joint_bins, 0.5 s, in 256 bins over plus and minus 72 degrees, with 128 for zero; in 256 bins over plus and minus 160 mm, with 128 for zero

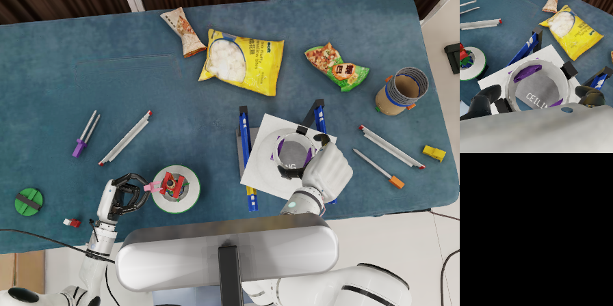R joints 149 -59 -11 -119 104 80 -4, 364 -169 317, 54 36 -76, 56 -83 0, 92, tips -2 77 138, -10 159 146, -18 69 92, -34 75 80, -50 77 69. L joints -28 -98 10 -69 81 88 -73, 353 177 168, 12 -93 34, 99 12 0, 12, tips -3 101 112, 16 115 143, 21 69 88, 37 74 78, 53 78 69. Camera 199 -6 1119, 22 -3 -97, -11 -99 0

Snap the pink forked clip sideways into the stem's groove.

128 128 128 128 128 128 128 232 128 128 128 128 128 128 128 128 128 128 128 128 128 128 128 128 129 127 120 126 127 134 0 128 128 128 128 128 128 128 128 128 128 128 128 128 128 128
